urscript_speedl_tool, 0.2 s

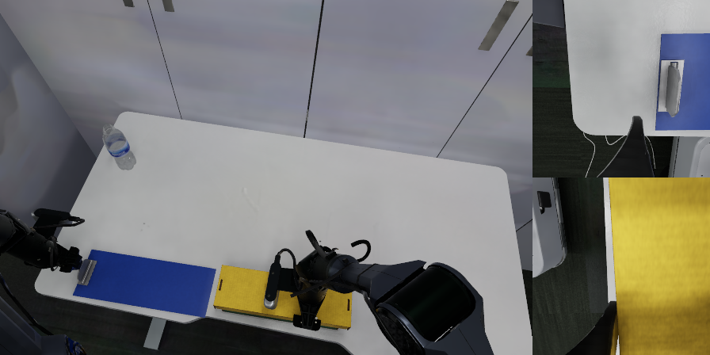R 91 869 212, 0 100 0, 17 0 99, 91. L -468 862 294, 2 100 8, 99 0 -15, 59. Camera 958, 0 85 52, 100 0 0

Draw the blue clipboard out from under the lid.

speedl(in_tool([0.000, 0.000, 0.000, 0.00, 0.00, 0.00]), a=5) # right
rq_move(55) # right
speedl(in_tool([0.006, -0.016, -0.036, 0.00, 0.00, 0.03]), a=5) # left
rq_move(101) # left
